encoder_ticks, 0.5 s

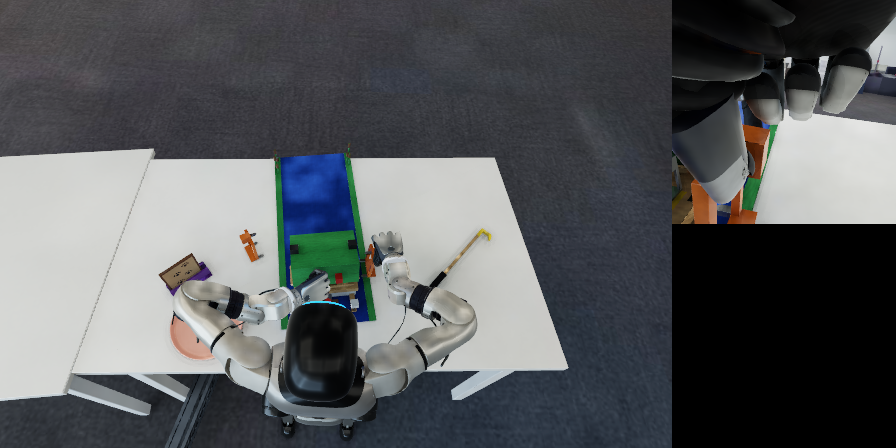R joints -64 -68 83 -25 1 51 0, 349 -132 135, 14 8 -99, -98 -14 -15, 17, tips -10 -83 123, -12 -112 123, -1 -83 78, 13 -85 73, 29 -88 66. L joints -69 65 -109 -43 85 31 -27, 260 32 124, 55 8 -83, 18 -98 2, 18, tips 22 76 132, 19 106 130, 19 80 82, 32 83 74, 44 86 63. Camera -161 -29 1119, 51 1 -86, 5 -100 2
1324,1271,2989,1769,2055,2630,2050,17,-10,-83,123,-12,-112,123,-1,-83,78,13,-85,73,29,-88,66,1258,2782,813,1559,3019,2404,1741,18,22,76,132,19,106,130,19,80,82,32,83,74,44,86,63

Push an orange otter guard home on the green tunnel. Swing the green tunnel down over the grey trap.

1325,1271,2982,1766,2055,2629,2047,0,-10,-83,123,-12,-112,123,-1,-83,78,13,-85,73,29,-88,66,1364,2711,772,1616,3160,2446,1691,0,22,76,132,19,105,130,19,80,82,32,83,74,44,86,63
